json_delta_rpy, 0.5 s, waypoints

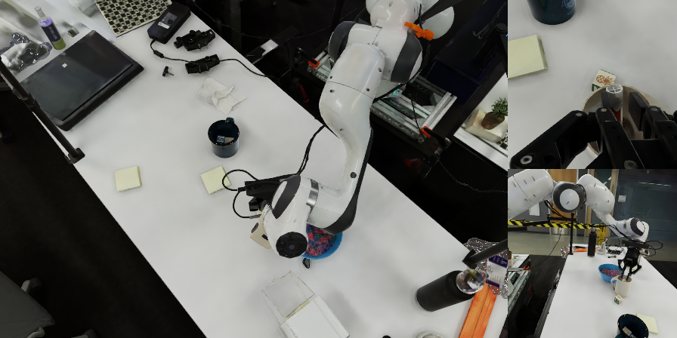R 625 1 116, -43 -53 -73, -78 63 0, 25. Camera 1008 279 1188, -35 -30 -89, -66 75 0

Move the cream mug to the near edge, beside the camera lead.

{"arm": {"position": {"x": 8.6, "y": 15.5, "z": 52.5}, "rotation": {"roll": 8.4, "pitch": -4.5, "yaw": 3.9}, "grip": 0.28}}
